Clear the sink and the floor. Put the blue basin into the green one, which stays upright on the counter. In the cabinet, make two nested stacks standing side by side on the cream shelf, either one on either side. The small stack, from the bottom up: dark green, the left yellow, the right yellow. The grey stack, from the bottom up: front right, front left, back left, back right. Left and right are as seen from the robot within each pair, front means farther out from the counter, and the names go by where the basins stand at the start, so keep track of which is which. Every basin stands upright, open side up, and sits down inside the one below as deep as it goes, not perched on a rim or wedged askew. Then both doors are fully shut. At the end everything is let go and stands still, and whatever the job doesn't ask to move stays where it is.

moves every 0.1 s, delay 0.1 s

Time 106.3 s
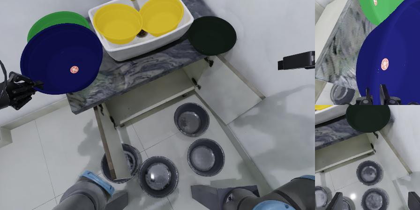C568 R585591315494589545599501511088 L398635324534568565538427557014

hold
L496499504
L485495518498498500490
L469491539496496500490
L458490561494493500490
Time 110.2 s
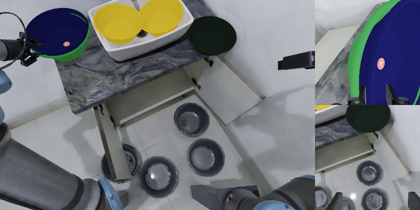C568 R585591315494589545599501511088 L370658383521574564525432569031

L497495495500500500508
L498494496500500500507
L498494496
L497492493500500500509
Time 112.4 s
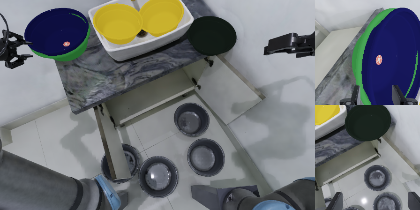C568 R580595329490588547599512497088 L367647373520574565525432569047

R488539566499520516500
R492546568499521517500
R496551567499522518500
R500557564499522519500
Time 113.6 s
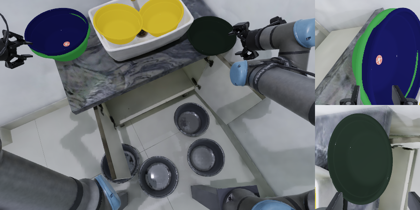C568 R583653386474577558545563436088 L366647373520574565525432569047

R510531507499508508500
R506519504500504505500
R503509501
R501503500
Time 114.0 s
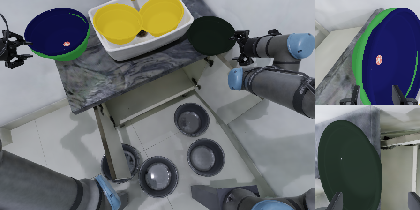C568 R586663389472575559533566432088 L366647373520574565525432569047

hold
hold
hold
R499504503499500500460
R497508505499500500460
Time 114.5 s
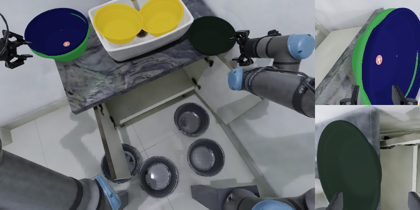C568 R586664389472575559533566432087 L366647373520574565525432569047

R496511508500500500460
R495511508500500500466
R495510508500500499481
R495510508500500499492
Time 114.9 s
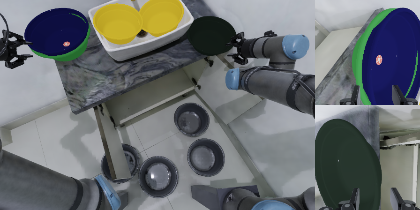C568 R585668391472576559533565432042 L366647373520574565525432569047

R496511507
R496511508
R495511508
R495510508
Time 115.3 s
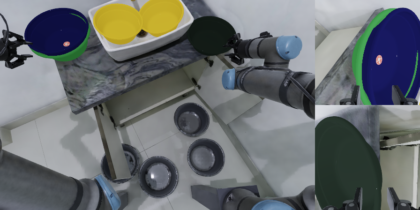C568 R584672394472576559533565432038 L366647373520574565525432569047

R497507505
R497506505
R497507505
R497507505
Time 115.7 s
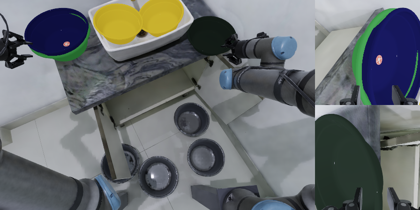C568 R582675396472576559533565432038 L366647373520574565525432569047

R499503503500500500462
R499500501500500500462
R499500500500500500462
R499500500500500500477
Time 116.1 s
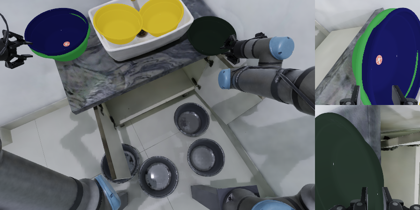C568 R582676397472576559533565432019 L366647373520574565525432569047

R500501500500500500485
R500501500500500500485
R500501500500500500485
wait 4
R503496499
R507491499
R510487499
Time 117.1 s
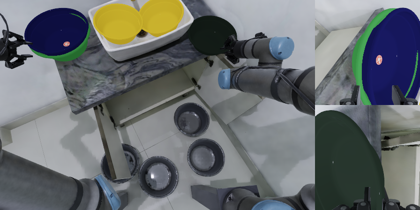C568 R582675397472576559533565432015 L366647373520574565525432569047

R510485500
R510484500
R510484501
R506488501
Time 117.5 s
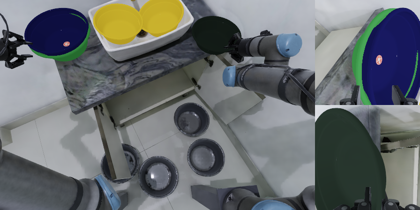C568 R586672396472576559533565431014 L366647373520574565525432569047

R503492502
R500495501
R500496501
R500496501
R500496501
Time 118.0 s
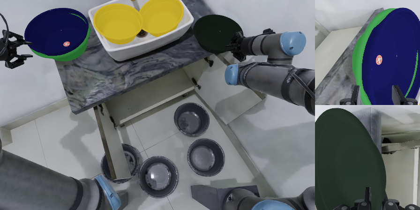C568 R587670396472576559533565431014 L366647373520574565525432569047

R500497501
R500498501
hold
hold
